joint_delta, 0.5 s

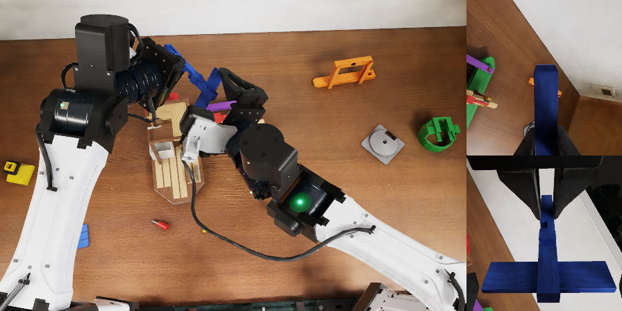R joints 48 81 62 10 22 -51, 353 50 353, 89 42 -16, 37 -47 80, 95. L joints -12 88 95 -44 18 -67, 415 109 357, 67 -46 -58, 38 -46 80, 13. Camera 19 32 914, 37 -2 -93, -4 -100 0

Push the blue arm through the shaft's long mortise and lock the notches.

R498511513498495501501 L500500500500500500487
